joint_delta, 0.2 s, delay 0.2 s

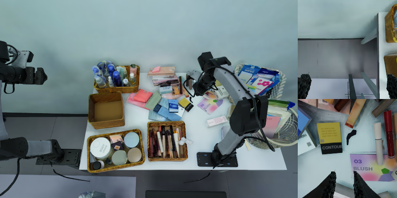R joints 14 101 86 -73 -3 -27, 319 -310 125, 3 6 -100, 65 -76 -3, 25. L joints 12 76 98 -84 7 10, 275 442 303, 48 -1 -88, 0 -100 1, 94. Camera -153 -43 950, 46 -1 -89, 2 -100 2

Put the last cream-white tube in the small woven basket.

R401603540571478260501
